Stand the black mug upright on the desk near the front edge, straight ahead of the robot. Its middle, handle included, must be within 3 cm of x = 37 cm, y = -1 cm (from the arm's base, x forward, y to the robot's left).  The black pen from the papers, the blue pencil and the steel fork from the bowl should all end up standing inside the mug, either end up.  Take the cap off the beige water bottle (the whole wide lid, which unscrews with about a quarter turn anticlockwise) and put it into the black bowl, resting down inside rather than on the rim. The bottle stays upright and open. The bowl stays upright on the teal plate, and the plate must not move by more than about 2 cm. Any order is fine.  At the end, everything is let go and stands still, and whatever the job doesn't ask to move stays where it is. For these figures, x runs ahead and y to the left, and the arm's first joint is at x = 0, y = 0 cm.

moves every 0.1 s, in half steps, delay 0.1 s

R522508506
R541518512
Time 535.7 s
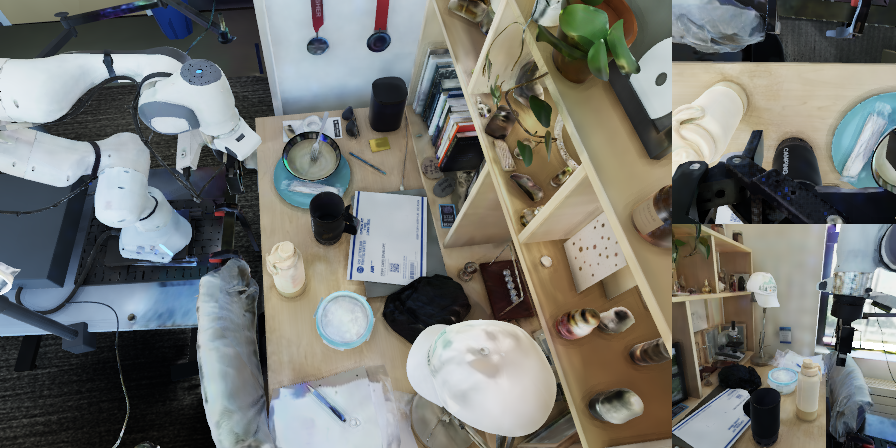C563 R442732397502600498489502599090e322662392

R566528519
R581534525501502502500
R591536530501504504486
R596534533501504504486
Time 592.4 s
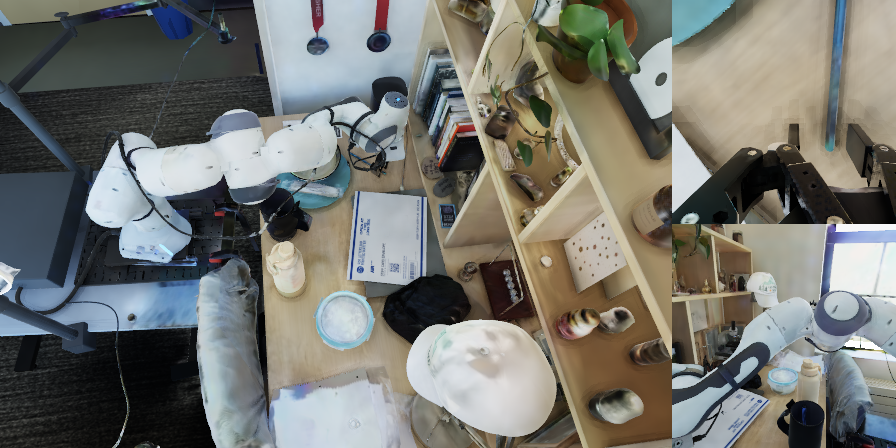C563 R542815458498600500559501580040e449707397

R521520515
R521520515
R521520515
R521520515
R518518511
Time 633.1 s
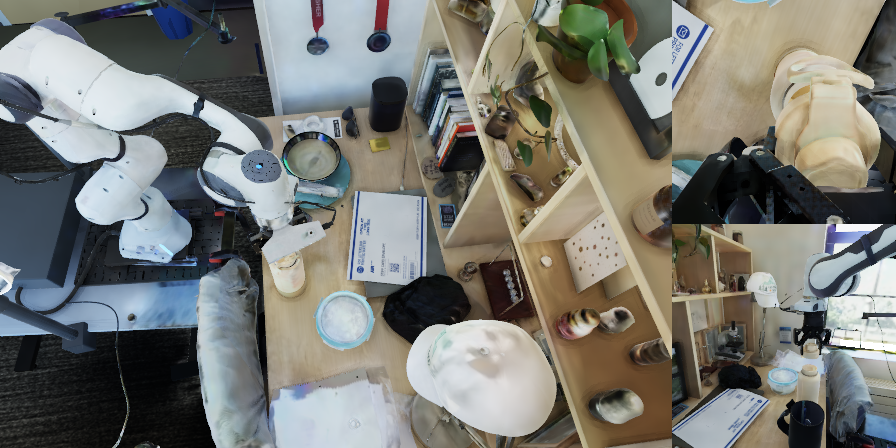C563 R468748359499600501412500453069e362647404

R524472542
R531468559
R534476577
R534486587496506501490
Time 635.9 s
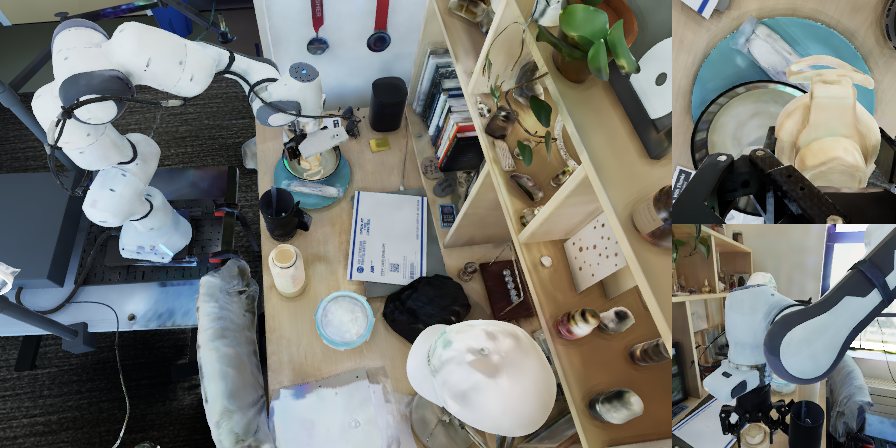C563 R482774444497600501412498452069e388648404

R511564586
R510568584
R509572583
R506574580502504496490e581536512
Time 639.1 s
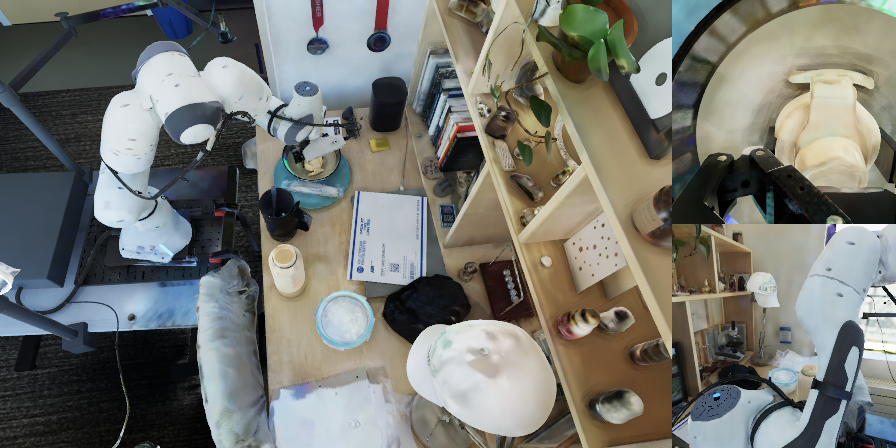C563 R482812467499600500412499453068e422666407

R499500498500500500516
R499498498500500500516
R499498498500500500510
R499480498
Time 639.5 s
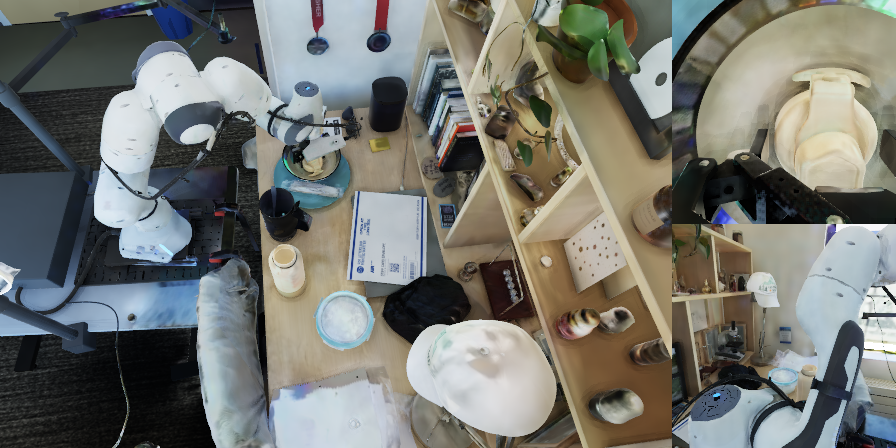C563 R482812467499600500412499453084e422666407

R499462498
R499426498
R496394498
R491362494
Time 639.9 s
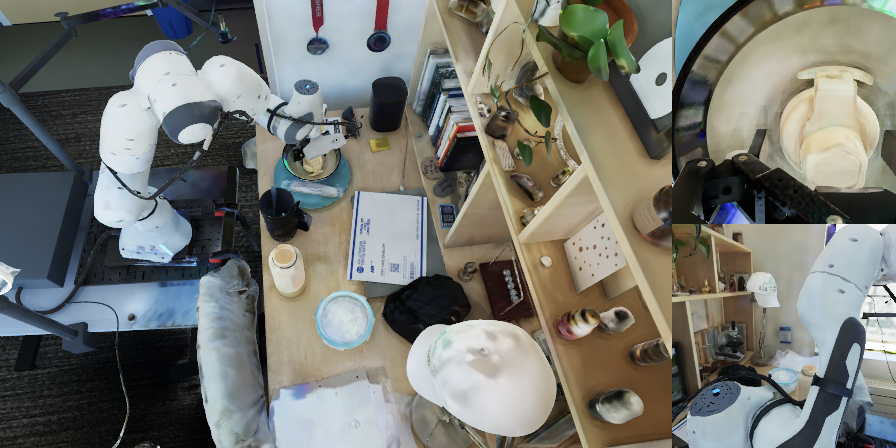C563 R483809467500600501411501454085e420664407

R487346489
R484344485
R481352484497496502500
R478378484497496502500
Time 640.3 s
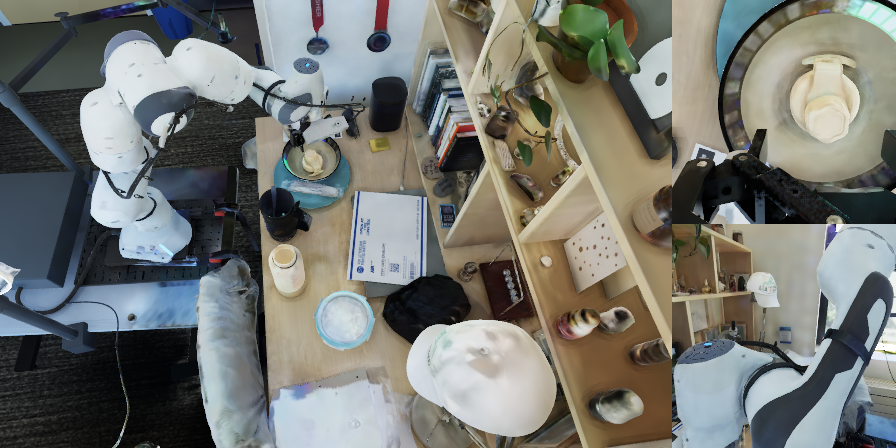C563 R484789468501600501411501455085e409657405

R478402487498496504500
R477438489499494506500
R480464493499494506500
R481482494500494507500
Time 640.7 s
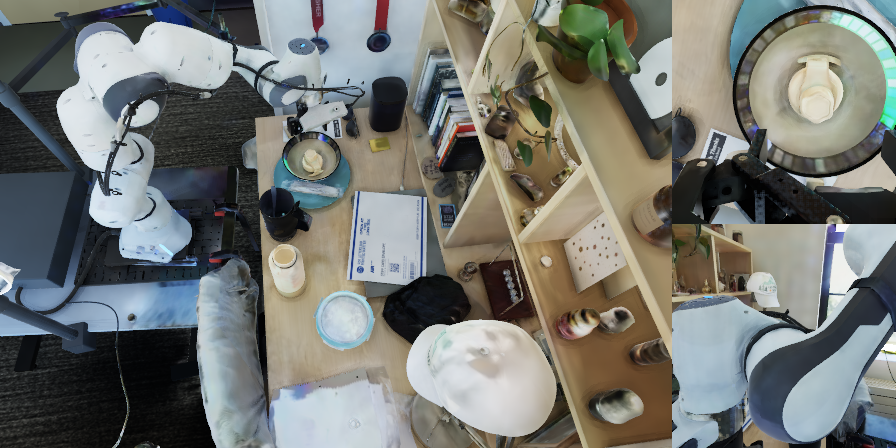C563 R484776467503600500411503455085e399652406

R481492494500496507500
R482492496500496507500
R482492496500496507500
R486492498499496506500
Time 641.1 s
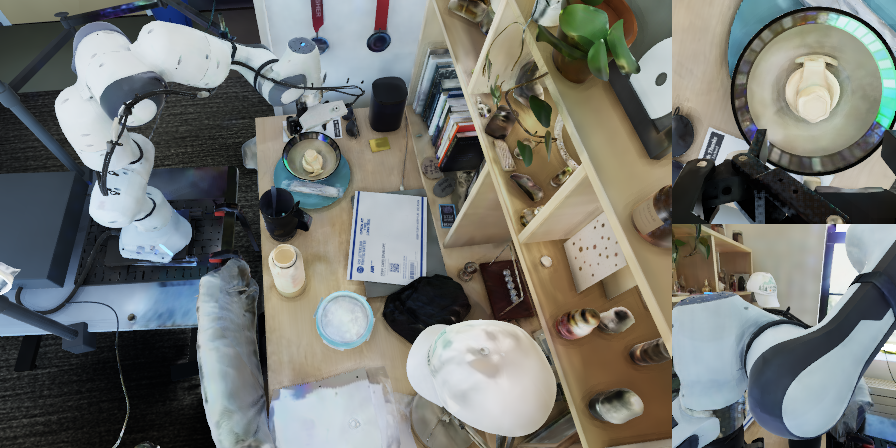C563 R483775467501600500411501455085e398651406

R490490497
R494492499
R500494500
hold
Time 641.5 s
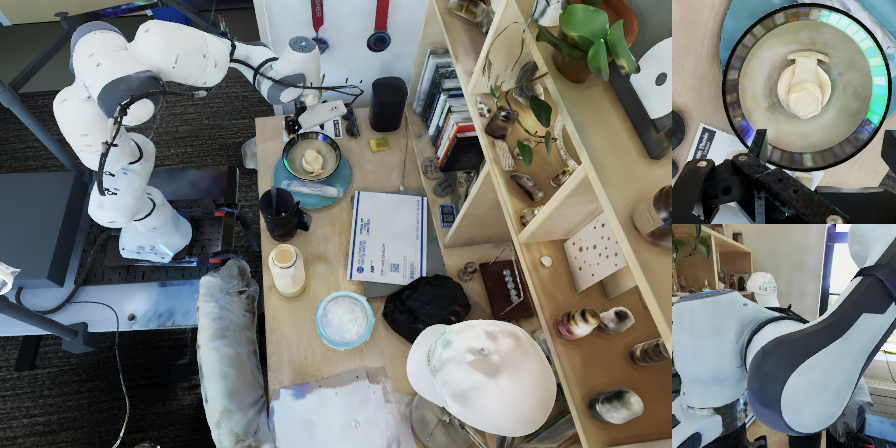C563 R482774466499600500412499453085e397651405

hold
hold
hold
hold
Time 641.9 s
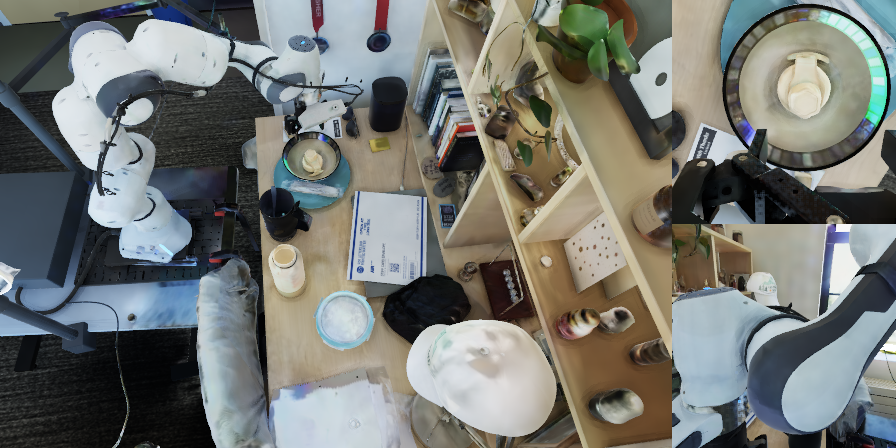C563 R482774466500600500412499453085e396651406

hold
hold
hold
hold
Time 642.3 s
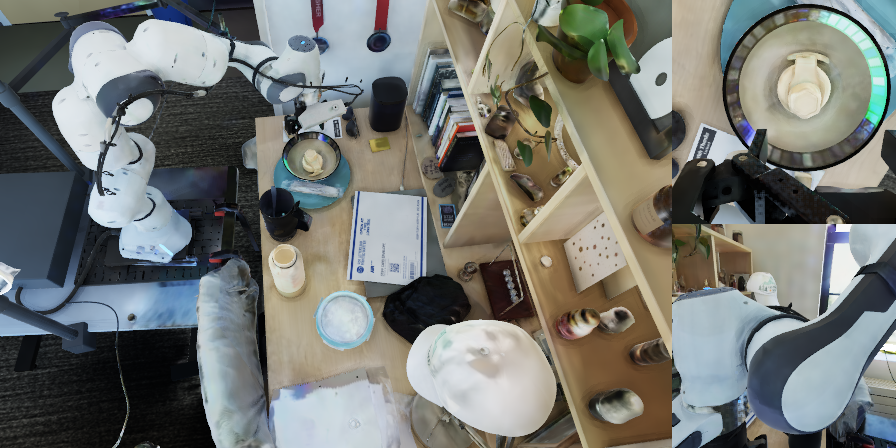C563 R482774466500600500412499453085e396651406

hold
hold
hold
hold
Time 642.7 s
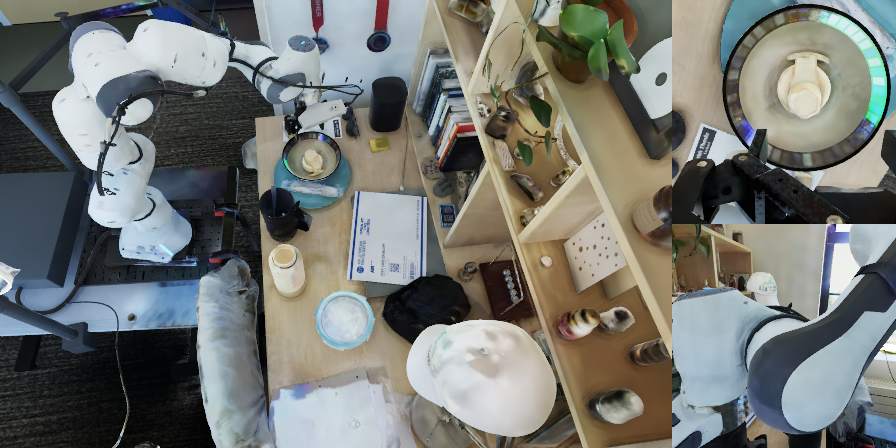C563 R482774466500600500412499453085e396651406

done
